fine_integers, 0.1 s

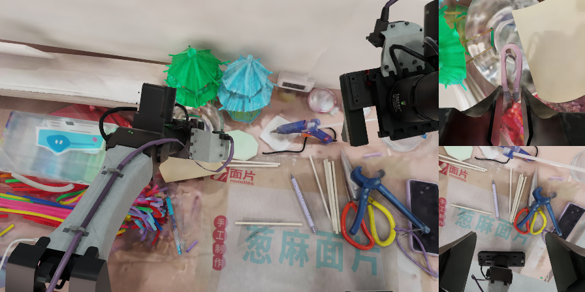R 283 -271 304, 46 2 -89, 1 -100 -2, 87. L 440 42 94, 39 -40 -83, -82 26 -52, 22. Camera 86 17 798, 40 -8 -91, -20 -98 0
28264,-27121,30359,-30359,-139,-7322,8700,44034,4159,9407,-16236,24089,-8816,2174

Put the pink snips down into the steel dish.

28255,-27116,30364,-30357,-137,-7321,8700,45553,3077,10314,-13666,25004,-9683,1643
